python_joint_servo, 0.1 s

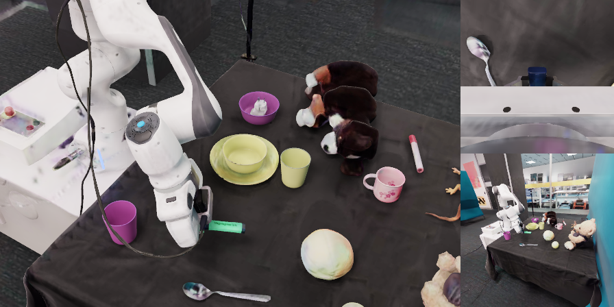R joints -6 2 -26 -131 31 140 -39, 482 -264 104, 29 15 -95, -49 87 -1, 23. Camera 904 -864 982, -37 64 -68, 87 50 0
arm.servo_j([-0.109, 0.040, -0.447, -2.281, 0.540, 2.443, -0.673])
arm.gripper.move(0.023)

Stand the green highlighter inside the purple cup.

arm.servo_j([-0.112, -0.068, -0.456, -2.244, 0.102, 2.247, -0.345])
arm.gripper.move(0.000)
